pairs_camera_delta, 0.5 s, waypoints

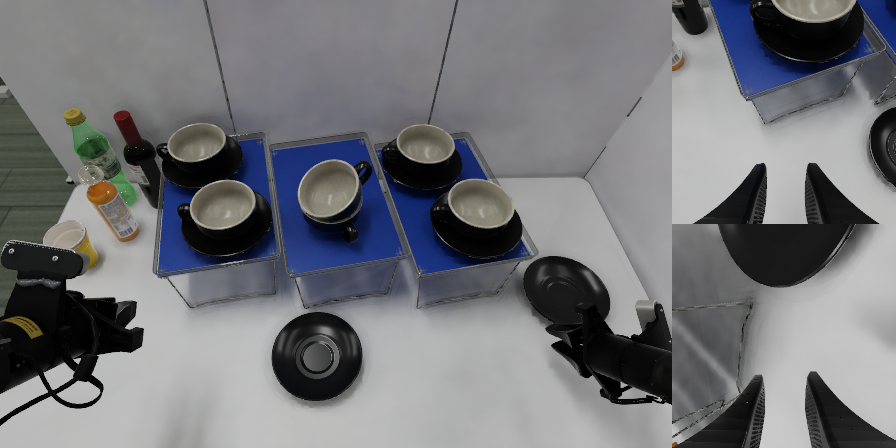R 353 179 674, -30 -3 95, 34 93 13, 22. L -262 102 512, 14 -6 99, 98 15 -13, 21. Camera 732, 0 -61 -79

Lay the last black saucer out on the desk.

R: position x=+110 y=+0 z=+50 rotation rx=+7.4 ry=-2.9 rz=+2.7 grip=-1 | L: position x=+0 y=+0 z=+0 grip=+1
